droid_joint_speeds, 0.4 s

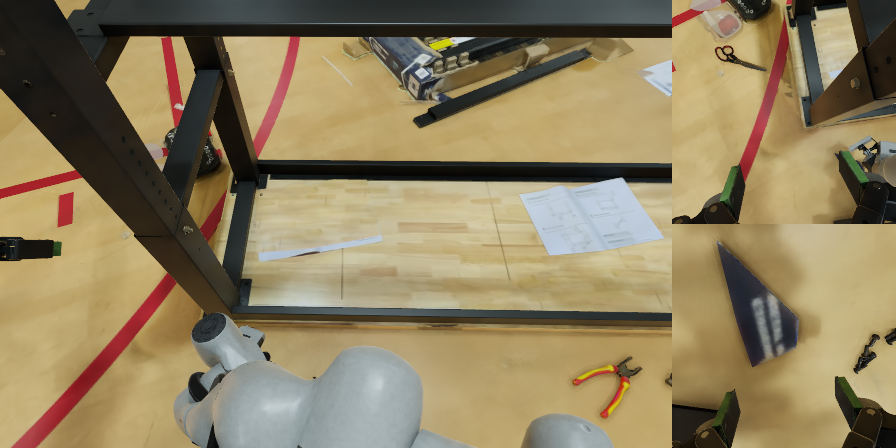R joints 80 48 -14 -109 33 141 16, 195 209 87, -23 -11 -97, 44 -90 0, 88. L joints 10 -52 24 -152 5 128 29, 351 500 588, 48 -2 -88, -2 -100 1, 88. Camera 76 -5 1118, 53 2 -85, 2 -100 -1

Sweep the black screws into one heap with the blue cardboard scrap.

[0.09, -0.27, -0.11, -0.27, -0.04, 0.16, 0.00, 0.00, 0.00, 0.00, 0.00, 0.00, 0.00, 0.00, 0.00, 0.00]
